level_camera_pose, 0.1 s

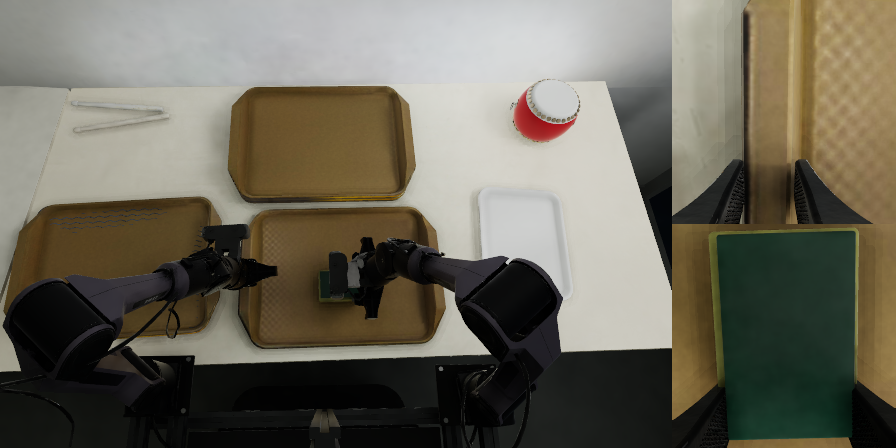R 68 918 217, -25 97 2, -3 -3 100, 56. L -171 904 238, 9 96 26, 99 -10 4, 27. Camera 942, 2 93 36, 100 -2 0
R517729304475597502497497600056 L457726309509596526599490504027

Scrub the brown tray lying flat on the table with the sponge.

R519731292476597499497500600016 L457726309509596526599490503000
